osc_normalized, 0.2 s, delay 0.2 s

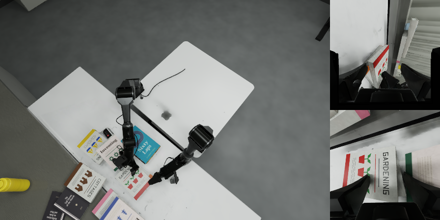R 409 63 47, 49 26 -83, -1 -95 -30, 87. L 354 222 79, 89 -27 -37, 37 -3 93, 86. Camera 338 294 1181, -29 -26 -92, -66 75 0

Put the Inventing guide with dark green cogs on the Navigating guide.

[-0.004, -0.001, -0.005, -0.004, 0.007, 0.004, -0.75, -0.007, 0.007, -0.011, 0.000, 0.005, 0.003, -0.73]
